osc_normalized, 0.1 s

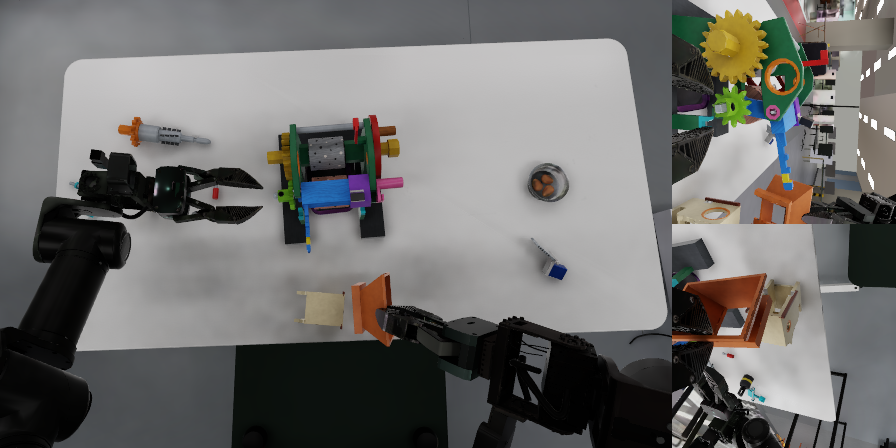R 265 -71 198, 30 70 -65, -10 70 70, 5. L 460 130 119, -5 -99 -13, -100 4 5, 32. Camera 284 -8 867, 17 1 -99, -3 -100 -1

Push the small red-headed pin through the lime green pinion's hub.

[0.018, -0.027, 0.008, -0.089, -0.044, 0.050, 1.00, -0.003, 0.014, 0.015, 0.075, -0.071, -0.063, 0.32]
